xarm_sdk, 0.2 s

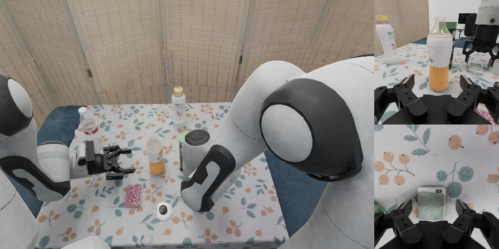R 334 -57 29, 0 -2 -100, -99 13 0, 81. L 460 182 97, 24 -94 -23, -97 -25 0, 85. Camera -82 3 832, 70 -5 -71, -7 -100 0
right.set_servo_cartesian([334.5, -56.7, 28.7, -179.9, -0.9, -97.5])
right.set_gripper_position(808)
left.set_servo_cartesian([459.9, 182.2, 97.3, 179.6, -76.6, -75.3])
left.set_gripper_position(847)

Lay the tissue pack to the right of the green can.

right.set_servo_cartesian([341.1, -49.6, 16.7, -180.1, -0.1, -97.0])
right.set_gripper_position(809)
left.set_servo_cartesian([455.9, 180.7, 102.8, 178.9, -78.0, -75.0])
left.set_gripper_position(849)
